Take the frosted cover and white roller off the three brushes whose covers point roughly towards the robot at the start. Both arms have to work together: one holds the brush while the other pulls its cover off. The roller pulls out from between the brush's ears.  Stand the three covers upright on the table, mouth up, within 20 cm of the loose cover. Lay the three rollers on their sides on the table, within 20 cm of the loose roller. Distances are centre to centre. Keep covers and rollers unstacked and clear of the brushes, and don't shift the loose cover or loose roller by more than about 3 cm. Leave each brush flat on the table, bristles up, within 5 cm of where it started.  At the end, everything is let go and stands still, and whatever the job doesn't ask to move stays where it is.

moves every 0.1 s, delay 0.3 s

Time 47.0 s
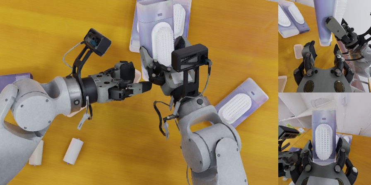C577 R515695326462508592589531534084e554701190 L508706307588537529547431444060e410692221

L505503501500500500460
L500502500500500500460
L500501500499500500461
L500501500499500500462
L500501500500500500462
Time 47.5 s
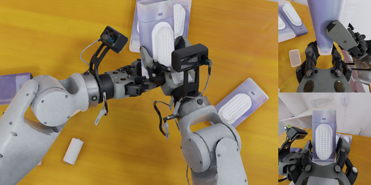C577 R515694326462508592589531534083e554701190 L515709309588536529547431444040e416693225

L501504497
L501507494
L501512489
L501516484
R501498501 L502521479
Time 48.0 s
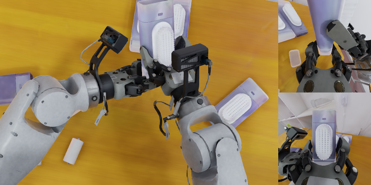C577 R515695326462508592589531534083e554701190 L515709309588536530547431444040e416694224

R501496501 L503524476498502501490
R500498501 L492513482
L482504484
L471494486
L465489486
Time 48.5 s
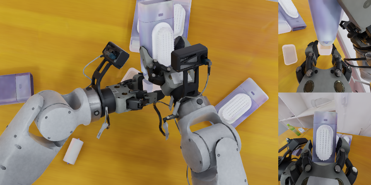C577 R514694326462508592589531534082e553701190 L515716301589536529546431444040e413694217

R496504500496503505490 L456494501503494507490e480492479
R492508499492507511490 L450501515506488514490e483493481
R485514498487510518490 L453509529509484518490
R482516497485512521490 L459515537511483520490
R479517497484513523490 L463517540511482520490
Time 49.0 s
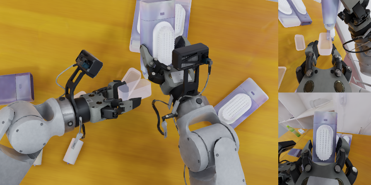C577 R514695326465510593589536529082e551701190 L499713299584541535554436445040e405691211

R485510498490507514490e481497498 L480509523506490512490e504502503
R486510498490507515490 L481509523506490512490
R494507499494506509490e496499501 L485507517505493508490e503501504
R492503498497501504490e506501502 L496502506501498502490e500500503
R492508499493505509490 L485507517504492509490
